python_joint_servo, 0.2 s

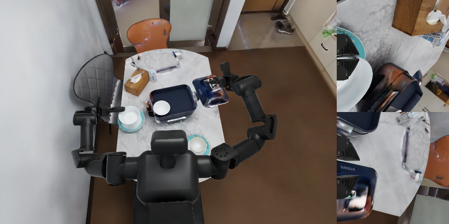R joints -66 -64 40 -92 -74 67 7, 629 -345 271, 65 29 -71, 42 -91 0, 27. L joints -20 46 2 -85 27 56 -69, 512 309 107, 37 -78 -51, -61 -62 50, 6. Camera -187 13 1293, 49 -3 -87, -4 -100 1
right.servo_j([-1.148, -1.114, 0.703, -1.605, -1.290, 1.168, 0.124])
right.gripper.move(0.027)
left.servo_j([-0.357, 0.799, 0.031, -1.485, 0.474, 0.983, -1.201])
left.gripper.move(0.006)

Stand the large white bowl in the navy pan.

left.servo_j([-0.413, 0.846, 0.072, -1.594, 0.521, 1.136, -1.200])
left.gripper.move(0.000)
